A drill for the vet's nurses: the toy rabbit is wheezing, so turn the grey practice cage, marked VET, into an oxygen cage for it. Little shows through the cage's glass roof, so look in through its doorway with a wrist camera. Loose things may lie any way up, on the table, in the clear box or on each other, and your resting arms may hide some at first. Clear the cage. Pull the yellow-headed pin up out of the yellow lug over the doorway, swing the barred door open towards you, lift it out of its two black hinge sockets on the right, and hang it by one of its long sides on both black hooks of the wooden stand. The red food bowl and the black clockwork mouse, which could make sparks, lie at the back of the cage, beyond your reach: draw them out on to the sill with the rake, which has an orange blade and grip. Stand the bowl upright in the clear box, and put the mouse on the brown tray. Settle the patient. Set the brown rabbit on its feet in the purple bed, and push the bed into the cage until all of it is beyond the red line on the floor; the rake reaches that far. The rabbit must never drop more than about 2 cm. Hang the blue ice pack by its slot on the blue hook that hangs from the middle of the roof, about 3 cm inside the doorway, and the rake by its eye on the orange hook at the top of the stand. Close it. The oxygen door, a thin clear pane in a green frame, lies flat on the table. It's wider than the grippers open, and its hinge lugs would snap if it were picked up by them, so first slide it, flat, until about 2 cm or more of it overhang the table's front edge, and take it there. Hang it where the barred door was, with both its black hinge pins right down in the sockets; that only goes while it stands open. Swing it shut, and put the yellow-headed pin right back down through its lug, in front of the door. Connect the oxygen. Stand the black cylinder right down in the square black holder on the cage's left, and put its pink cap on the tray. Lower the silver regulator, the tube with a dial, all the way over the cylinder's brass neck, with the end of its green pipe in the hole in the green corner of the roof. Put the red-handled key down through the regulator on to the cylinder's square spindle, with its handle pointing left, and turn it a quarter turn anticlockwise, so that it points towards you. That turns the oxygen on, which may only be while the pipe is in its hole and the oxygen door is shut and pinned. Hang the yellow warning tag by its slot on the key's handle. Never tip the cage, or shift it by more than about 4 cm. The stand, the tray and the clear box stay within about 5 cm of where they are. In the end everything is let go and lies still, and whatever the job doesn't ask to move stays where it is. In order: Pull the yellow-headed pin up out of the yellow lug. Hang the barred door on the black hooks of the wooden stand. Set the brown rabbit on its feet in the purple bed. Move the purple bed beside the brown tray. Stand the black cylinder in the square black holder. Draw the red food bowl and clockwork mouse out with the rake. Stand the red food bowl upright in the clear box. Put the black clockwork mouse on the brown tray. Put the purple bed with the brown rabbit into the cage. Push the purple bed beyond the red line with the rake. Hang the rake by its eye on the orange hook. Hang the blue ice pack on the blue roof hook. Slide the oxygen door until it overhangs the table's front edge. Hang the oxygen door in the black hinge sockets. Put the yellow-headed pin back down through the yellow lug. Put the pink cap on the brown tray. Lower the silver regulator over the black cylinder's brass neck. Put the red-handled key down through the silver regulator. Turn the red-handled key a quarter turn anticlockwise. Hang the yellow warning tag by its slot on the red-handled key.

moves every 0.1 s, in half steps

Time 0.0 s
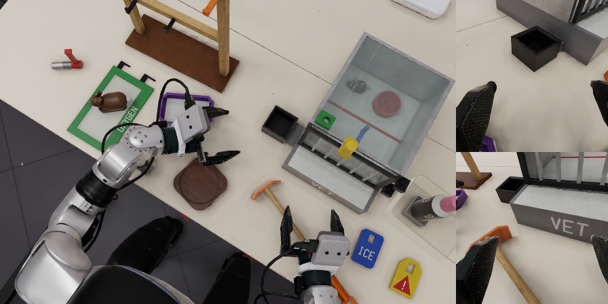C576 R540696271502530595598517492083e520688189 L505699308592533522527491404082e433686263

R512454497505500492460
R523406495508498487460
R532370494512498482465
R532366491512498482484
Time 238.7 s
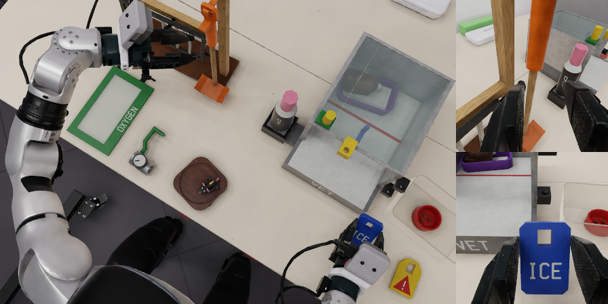C576 R564690263550529582585499448044e535674180 L488658331596523514517489402032e427656285

R477470515540500474490
R472472535539500475490e455554522
R468472554539500475490e459558546
R467476570532498479490
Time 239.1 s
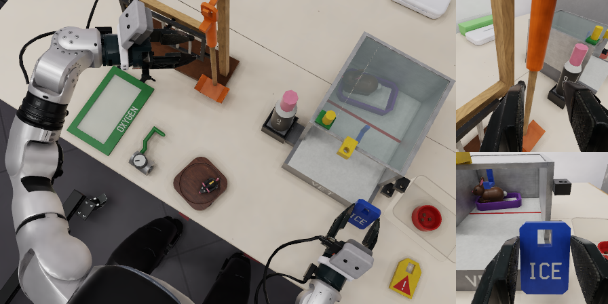C576 R562685270554501584584501446044e528683185 L488658331596523514517489402032e427656285

R467482574522498483490
R468488571516498487490
R472496549509498492490
R474498541507498493490
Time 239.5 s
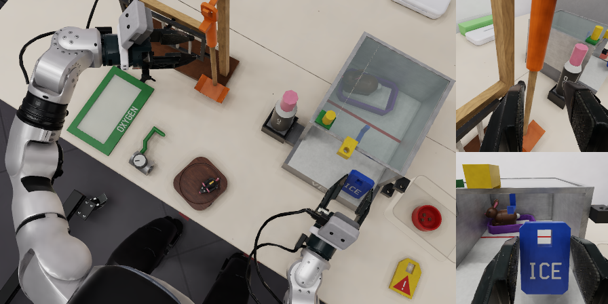C576 R559682281554489583584500445044e527688196 L488658331596523514517489402032e427656285

R476496537507496496490
R475492538507496496490
R479498523505496497490
R480498520505496497490
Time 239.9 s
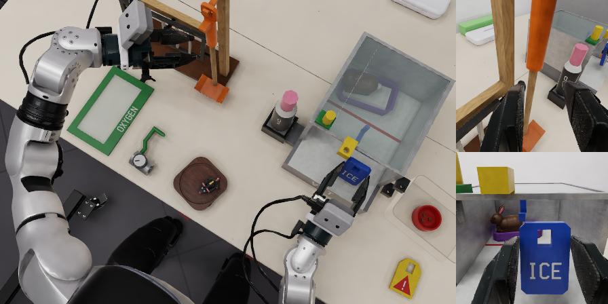C576 R558681287554485583584499445044e527689202 L488658331596523514517489402032e427656285

R480496520505496497490
R478492521506496498490
R477494520506496498490
R479494519505496497490
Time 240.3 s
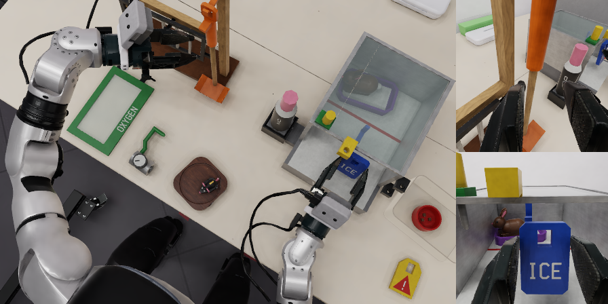C576 R557681290554483582583500445044e526689205 L488658331596523514517489402032e427656285

R479492519505496497490
R479492519505496497490
R478494514503496498490
R479496509
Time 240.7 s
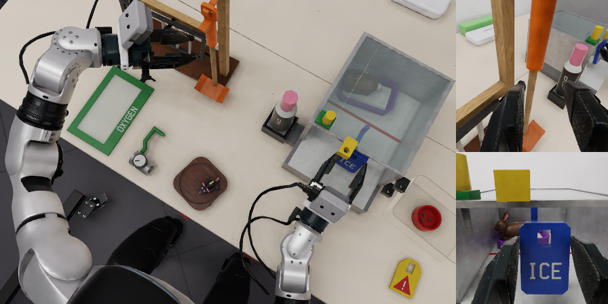C576 R557680292555481582583500444044e526689207 L488658331596523514517489402032e427656285

R482496505
R482496505503494501490
R482496505503494501490
R482496505503494501490
R481496503
R482496505
R485496503
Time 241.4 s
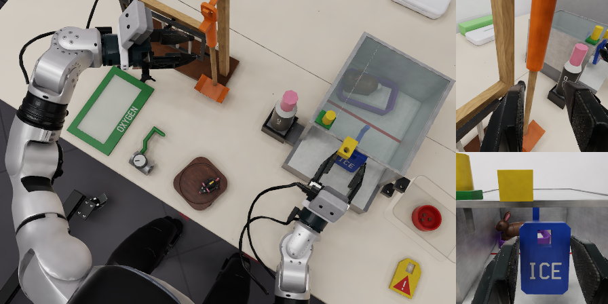C576 R557680292554481582583500445044e526689207 L488658331596523514517489402032e427656285

R487496502
R485496503
R487498502
R487498502
R487498502
R487498502
R487498502
R487498502
R487498502
R487498502
R489498502
R494500502
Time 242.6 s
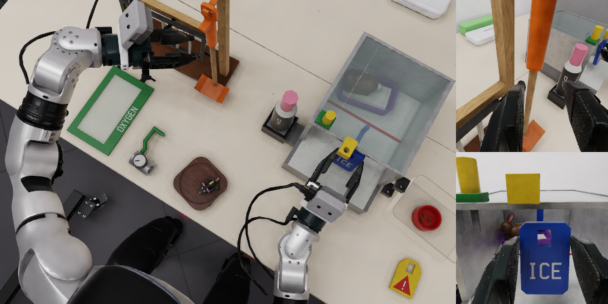C576 R555680292553481583584500446044e526689207 L488658331596523514517489402032e427656285

R496500501
R496500501
R496500501
R496500501
R499500506
R502498511
R504498514
R507498514
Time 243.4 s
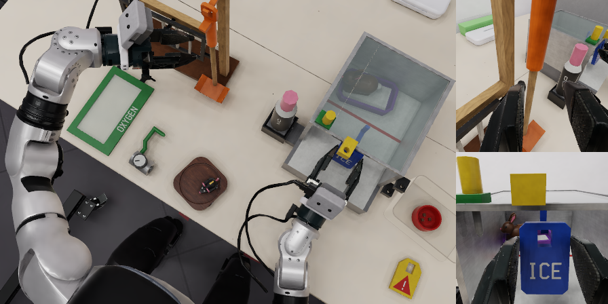C576 R555679294553481583584500446044e526689208 L488658331596523514517489402032e427656285

R510498515
R512498514
R512500514
R512500514
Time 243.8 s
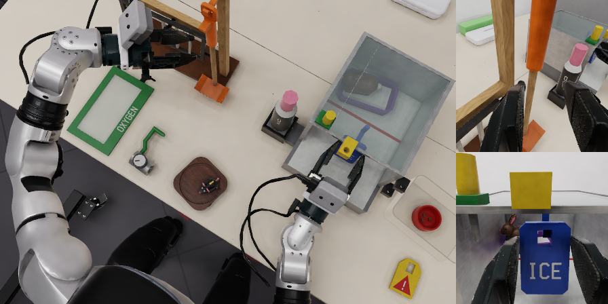C576 R556680296552481583585500447044e526688211 L488658331596523514517489402032e427656285

R512498514
R514498515
R500500500
R500500500
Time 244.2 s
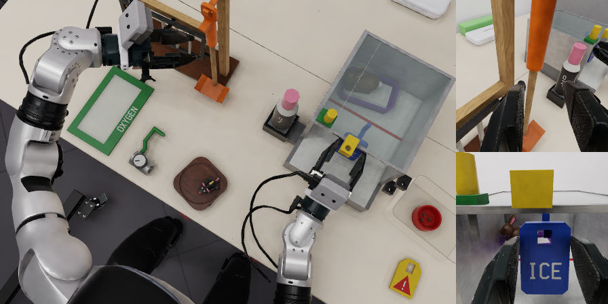C576 R557680297552480583585500447044e526688212 L488658331596523514517489402032e427656285

hold
R502498503
hold
hold
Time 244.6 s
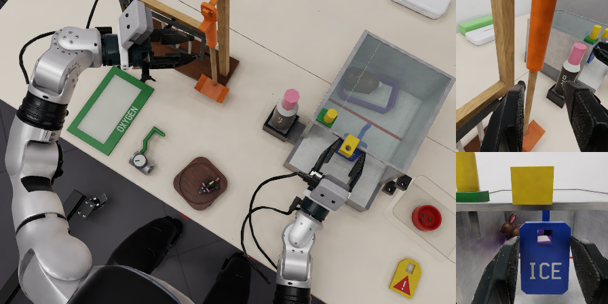C576 R557680297552481583585500447044e526688212 L488658331596523514517489402032e427656285

R501496502
R501496502
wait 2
R502494496
R505492492
R505492492
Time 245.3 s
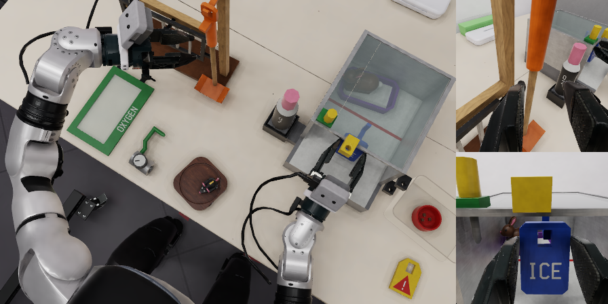C576 R557679297552480583585500447044e527688212 L488658331596523514517489402033e427656285

R506498494
R502502496
R503502498
R503502498
R503502498
R503502498
R503502498
R503502498
R503502498
R503502498
R503502498
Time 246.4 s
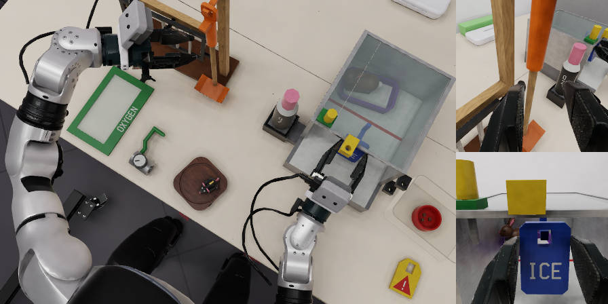C576 R557679296552480583585500447044e527688211 L488658331596523514517489402033e427656285

hold
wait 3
R502502503
R505502508
R508502512
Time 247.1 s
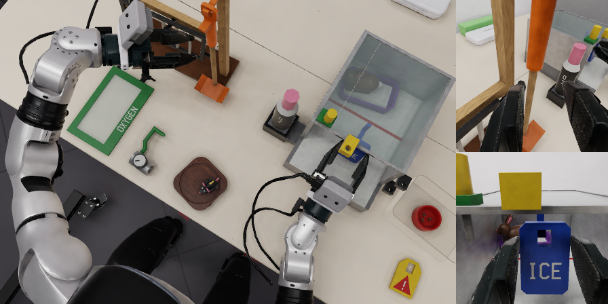C576 R558679296553481583584500446044e527688212 L488658331596523514517489402033e427656285

R507498514
R508496516
R506496517
R507500514
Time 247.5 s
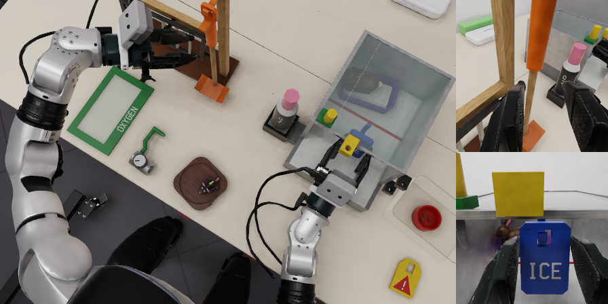C576 R560679299553481583584500446044e527687214 L488658331596523514517489402033e427656285

R507502514
R504504509
R500506507
R499504503
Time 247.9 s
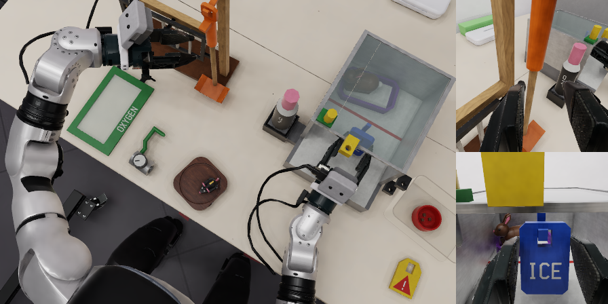C576 R561681300553481583584500446044e527687216 L488658331596523514517489402033e427656285

hold
hold
hold
R498498504
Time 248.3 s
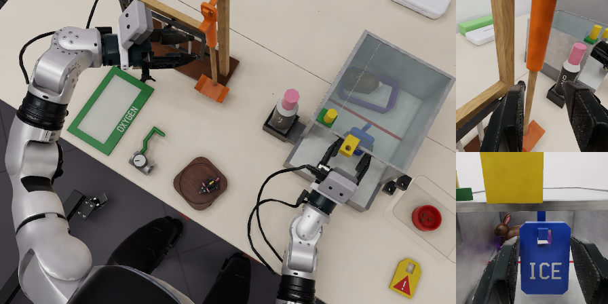C576 R561681300553481583584501446044e527687216 L488658331596523514517489402033e427656285

hold
hold
hold
R498498501502500499514
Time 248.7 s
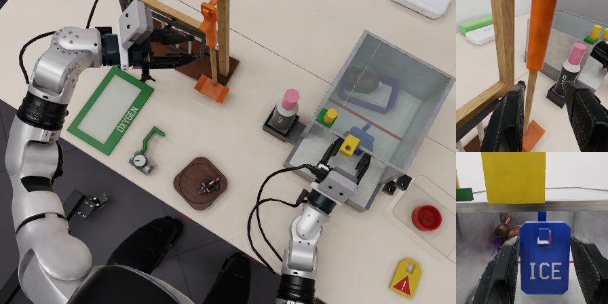C576 R561681300553481583584501446044e527687216 L488658331596523514517489402033e427656285

R498498501502500499513
R498498501501498497511
hold
hold
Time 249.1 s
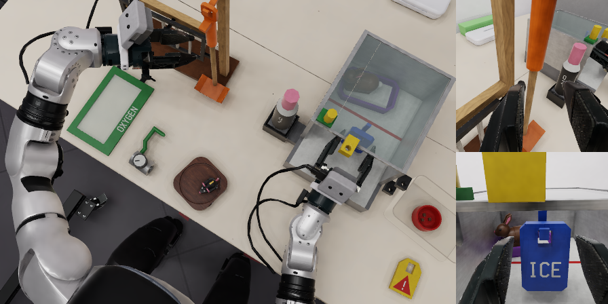C576 R561681300553481583585501447055e527687216 L488658331596523514517489402033e427656285

hold
hold
hold
hold
hold
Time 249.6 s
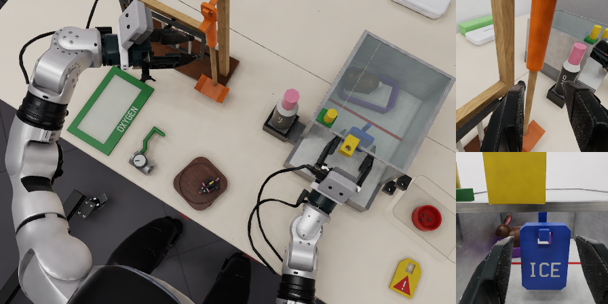C576 R561681300552480583585500447055e527687216 L488658331596523514517489402033e426656285

hold
hold
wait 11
R490504485 L486522507493488507467
R482508469 L469542515487474513467
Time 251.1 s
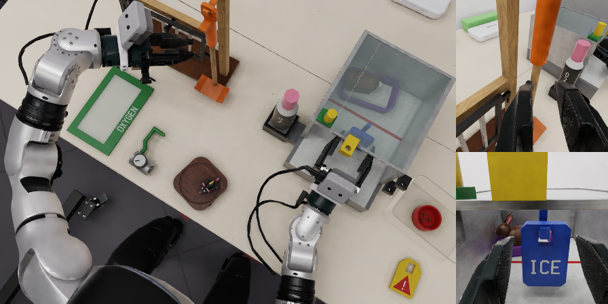C576 R560681299552480583585500447055e527687214 L487661332595527518522488403010e426657284

R468510451 L460552516482466516481
R463512443 L460546516484466515500
R473504463 L460546516482466516500
R486496485 L457550518482464516500
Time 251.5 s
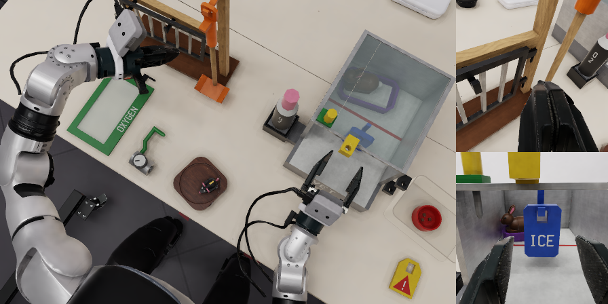C576 R555683291552480583585500447055e525690206 L479671336585540534544481412000e422659282

R496496498 L459550517482462516500
L459548517484462515500
R499504498 L465544513485462514500
R501506497 L465544513485462514500
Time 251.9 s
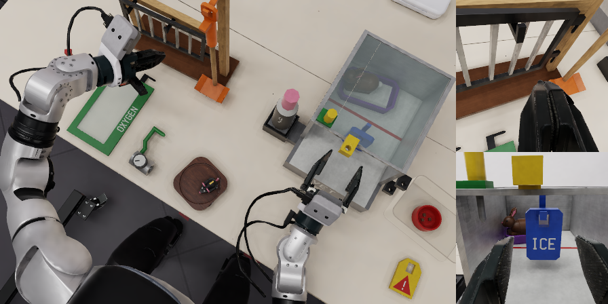C576 R554682291551479583585500448055e525690206 L472680339570552549566480427000e422662280

R501506497 L471538510486460512500
R501506497 L472534511488460510500
R501506497 L474532508489458509500
R501506497 L474530508489458509500
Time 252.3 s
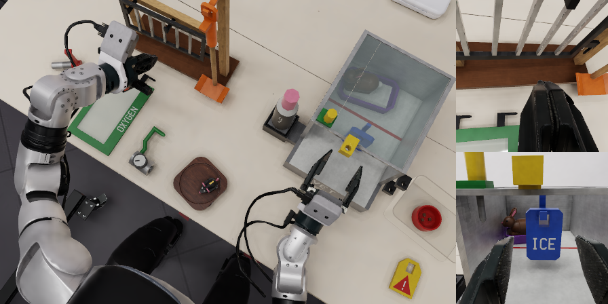C576 R554682291551479583585500448055e525690206 L467687341552560560583480448000e426668279

R501506497 L477524505489458509500
R501504497 L477522508492458510500
L476524506492458510500e532520498
L474526508490458511500e527516497
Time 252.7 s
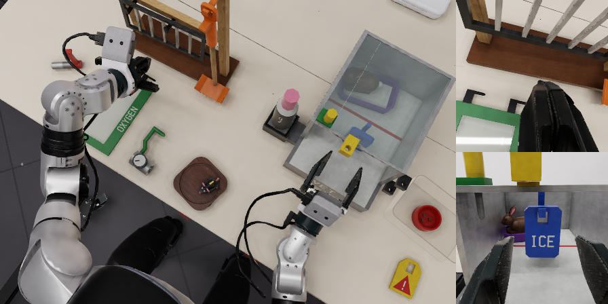C576 R555683291552480583585500447055e524690206 L462691343531566568595483473000e433673279

L481524508491460508500
L486532504488460508500
L481528508491458508500
L478526507492458510500
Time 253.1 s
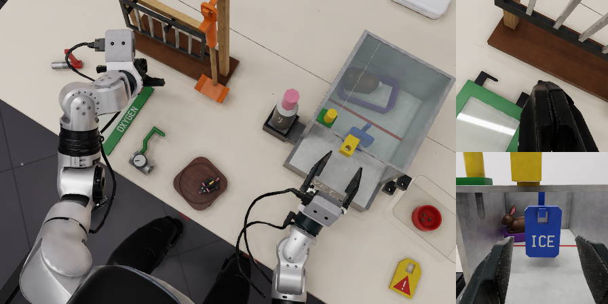C576 R554683291552480583585500447055e524690206 L459696344512571569599486498000e439675279

L475526509492456513500
L477526508492456513500
L486518507495472510500
L486516504495476510500
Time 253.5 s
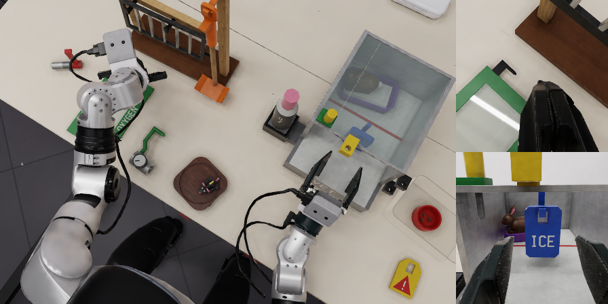C576 R554683291552480583585500447055e524690206 L455700345492575566597491522000e445676279

L489514505497478509500
L493514504497476509500
L498508504498486508500
L501506504498488508500
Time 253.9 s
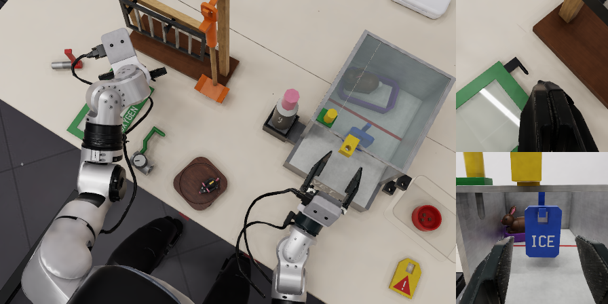C576 R554683291552480583585500447055e524690206 L453703346482577561594495535000e447675279

L499506506498486508500
L496508505498482508500
L496510505497482509500
L499504503498490508500
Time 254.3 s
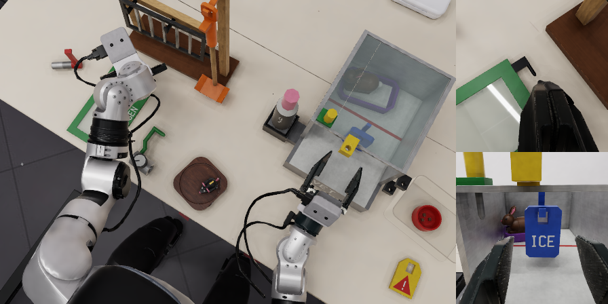C576 R554683291552480583585500447055e524690206 L451705346473578557589498545000e449674280

L504500502500496507500
L507496503503502505500
L509494503503504505500
L509492503503504505500
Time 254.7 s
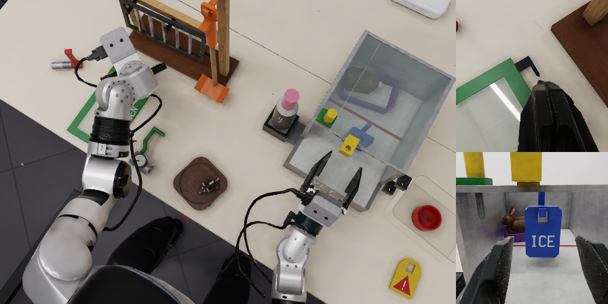C576 R554683291552480583585500447055e524690206 L450705346471578555588499548000e450673281

L509492503503504505500
L509492503503504505500
L509492503503504505500
L509492503503504505500
L509492503503504505500
L509494503503504505500
L509494503
L507494503
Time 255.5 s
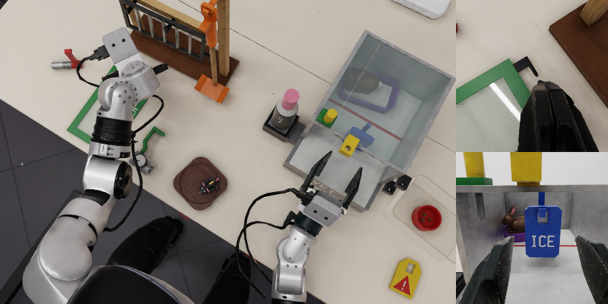C576 R554683291552480583585500447055e524690206 L451705346470577556588500547000e450673281

L507494503
L504494502
L504496502
L504496502
L504496502
L504496502
L504496502
L504496502
L503498501
hold
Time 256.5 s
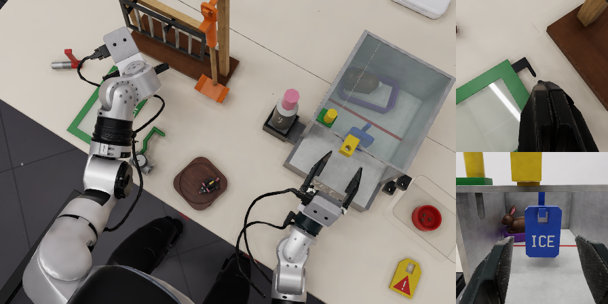C576 R554683291552480583585500447055e524690206 L451705346470577557589500546000e450673281

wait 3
L500516500
L499532498
L496538498
L495534496
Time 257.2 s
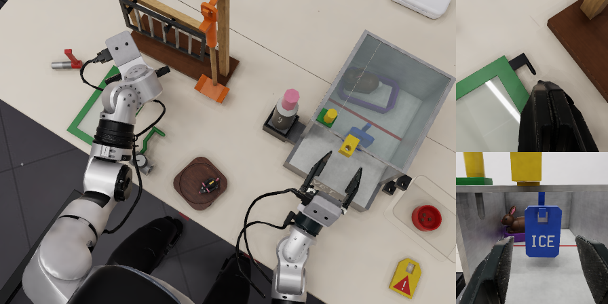C576 R554683291552480583585500447055e524690206 L451708346470576557589500546000e450675280

L496530498
L498530497
L498522497
L498512497
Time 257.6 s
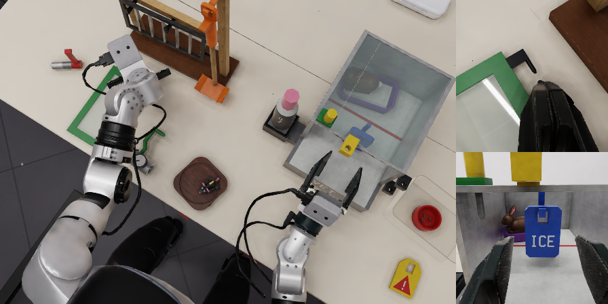C576 R554683291552480583585500447055e524690206 L451711347470576558589499546000e450676279

L490514485
L486518475
L481516467
L479518461493500500500
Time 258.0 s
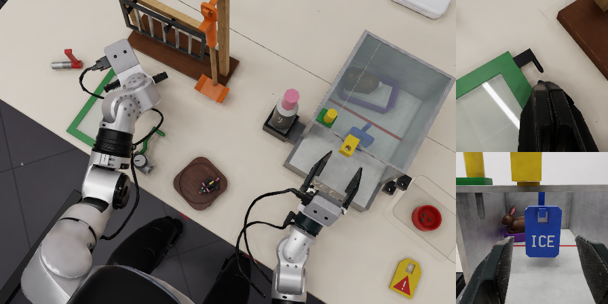C576 R554683291552480583585500447055e524690206 L449711345470574560589499546000e448678276

L475516459492500498500
L474518457492500498500
L473518455492500498500
L474520453493500500500
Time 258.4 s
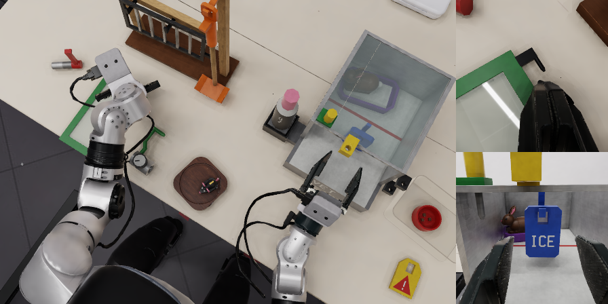C576 R554683291552480583585500447055e524690206 L446711340471574561589497546000e445682272

L473520451491500501500
L473520451491500501500
L473520455488500500500
L474522457490500499500
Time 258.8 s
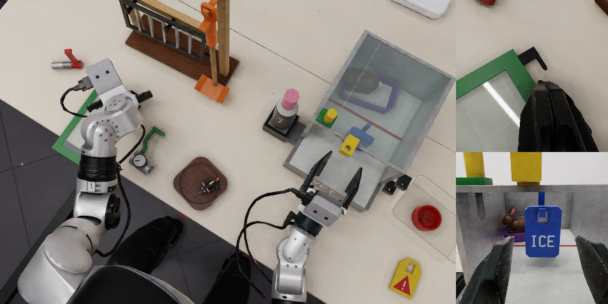C576 R554683291552480583585500447055e524690206 L442710335471574561589497545000e443685268

L481522467489498502500
L488522474491498501500
L494512487489498502500
L499498496491500501500
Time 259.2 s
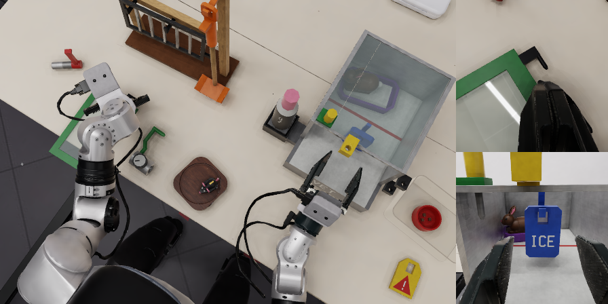C576 R554683291552480583585500447055e524690206 L441710333470574560589498546000e442686267

L498478494490500499500
L498456494e532486520
L496464493e528490513
L493486493
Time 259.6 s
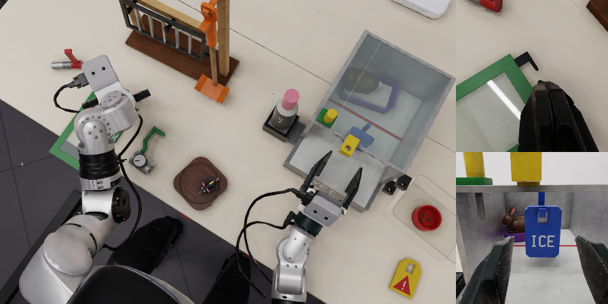C576 R554683291552480583585500447055e524690206 L443704333472576558589499545000e447684270

L487504494
L495504496
L495504496
L496504498
L496504498
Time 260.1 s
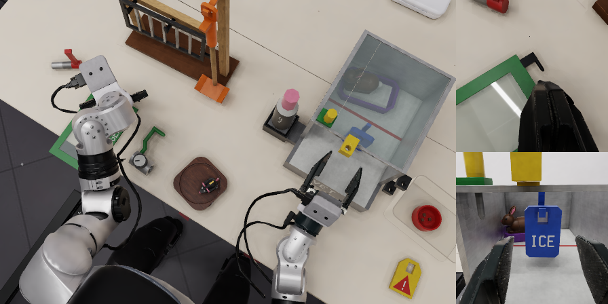C576 R554683291552480583585500447055e524690206 L442704332471576558589500545000e447684270

L498504497
L498504497
L498504497
L496504498
L496506498
L499504498
L499504498
L498504497
L499504498
L499504498
L499504498
L499504498
L499504498
L499504498
L499504498
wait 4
R514504488493502504500 L492500484503502493524
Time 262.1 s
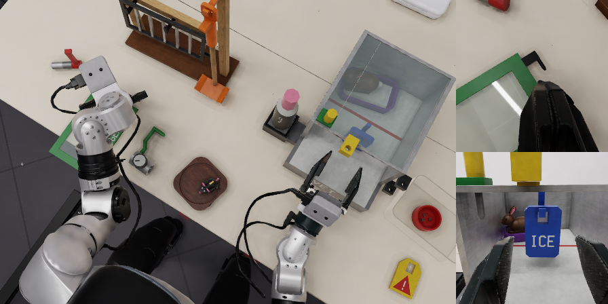C576 R555683291552480583585500447055e525689205 L441705332471577557589500546003e447684270

R529508474487502509500 L485500469505502485524
R537510466483502511500 L484494460509504477517
R539510465483500514500 L486490461511506476500
R530502459483500514500 L485492459511506476500
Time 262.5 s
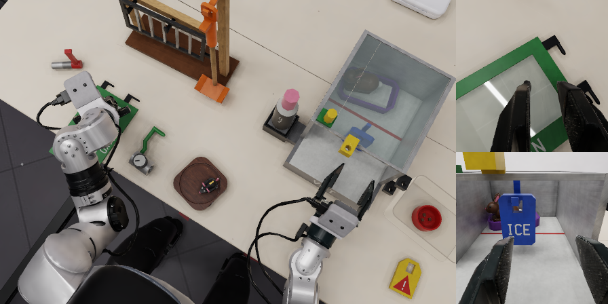C576 R561685285554492584584499446055e528688199 L437705325480578559589489545023e445687264

R528496451484500513500 L486492461511508476500
R521488448486500512500 L485492459512506475500
R523486447486500512500 L485492459512506475500e451516451
R514482452489500509500 L488492463510506479500e444512448
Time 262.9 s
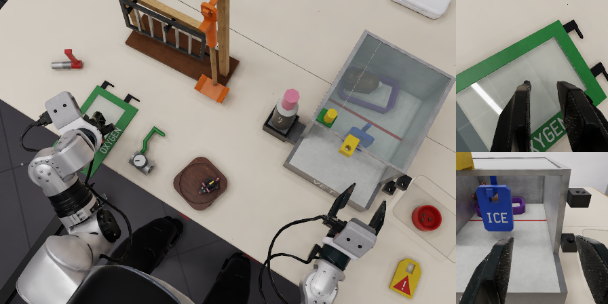C576 R564684275554504584584499446055e531684191 L432706317490577563587476543023e440690258

R508480457491500508500 L494488473510506479500
R504478462494502506500 L506488480510508479500
R505478461493502504500 L496492476510506482500
R505480461493502504500 L489494472508502483500e454498449
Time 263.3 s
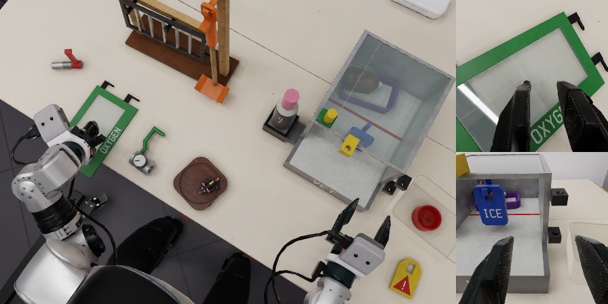C576 R564682269553510584585500447055e532680184 L431705312500575566585465539023e433690250

R507480460493502504500 L490494471508504483500e448494443
R505478461495502503500 L492490474508504483500
R506478458495502503500 L500488478509506480500
R506478458493502504500 L494490476508504483500
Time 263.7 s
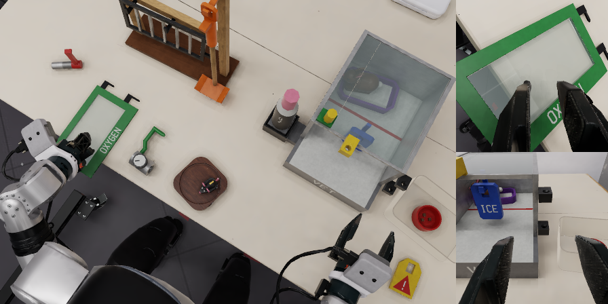C576 R564679262553516584585500447055e532675178 L428705306507573567583458537023e423688240

R507478460493502504500 L494492476510502482500e458470439
R505476461494502502500 L492492474509502480500
R507478460494502502500 L487494473506502484500
R507482474 L480492458510504475500
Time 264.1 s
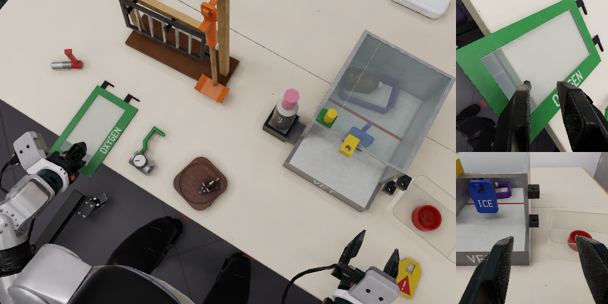C576 R564676255553520583584500446055e532670172 L428705301517569570578447533023e418683230

R507488488 L472492442515506464500
R507494496 L471494452510502472500
R507498496 L472496461511502473500
R507498496 L474498460513502468500
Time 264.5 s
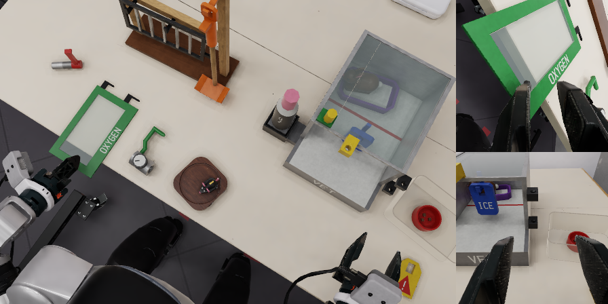C576 R564675255552520583584500447055e531669172 L426704294534558574566429525023e418680222

R507500496 L472510456511502462500
R507500496 L478512462511502459500
R507500496 L484516472511504459500e490486492
R507500496 L487518477511502459500e485486495
